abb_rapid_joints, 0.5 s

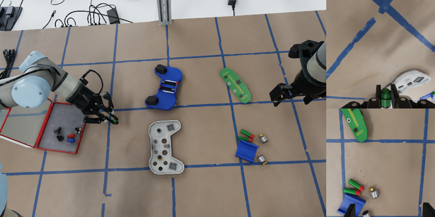R joints 74 -94 116 -113 -91 -17, 457 -367 194, 0 -1 -100, 0 -100 1, 87. L joints -78 -112 -108 -80 59 -17, 480 202 81, -31 -60 -74, 66 -69 28, 16. Camera 171 -12 823, 42 4 -91, -3 -100 -6
T_ROB_R: MoveAbsJ [74.4,-93.7,116.4,-113.0,-90.7,-16.6], vmax, fine, tool0;
T_ROB_R: g_MoveTo 87.4;
T_ROB_L: MoveAbsJ [-77.6,-112.3,-108.0,-80.4,58.6,-17.0], vmax, fine, tool0;
T_ROB_L: g_MoveTo 16.3;

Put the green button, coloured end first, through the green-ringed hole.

T_ROB_L: MoveAbsJ [-82.6,-120.2,-97.7,-100.3,40.2,-35.1], vmax, fine, tool0;
T_ROB_L: g_MoveTo 0.0;
